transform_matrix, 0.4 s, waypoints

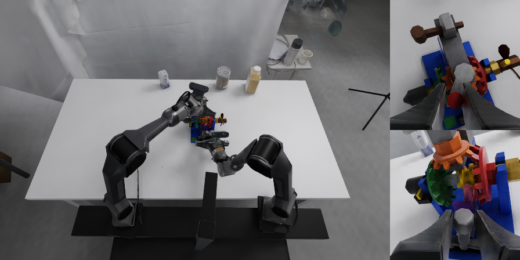R 333 -40 71, 90 28 -34, 17 -93 -33, 23. L 387 -4 180, 52 -21 -82, -37 -93 0, 15. Camera -173 38 927, 52 -2 -85, -1 -100 2
right matrix: 0.411 0.169 0.896 0.333 -0.238 -0.929 0.284 -0.040 0.880 -0.330 -0.341 0.071; gripper: 0.023
left matrix: 0.765 -0.374 0.524 0.387 -0.308 -0.928 -0.212 -0.004 0.565 0.001 -0.825 0.180; gripper: 0.015

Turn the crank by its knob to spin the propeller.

right matrix: 0.411 0.170 0.896 0.333 -0.238 -0.928 0.285 -0.040 0.880 -0.330 -0.341 0.071
left matrix: 0.757 -0.372 0.537 0.384 -0.306 -0.928 -0.212 -0.007 0.577 -0.004 -0.817 0.181; gripper: 0.012
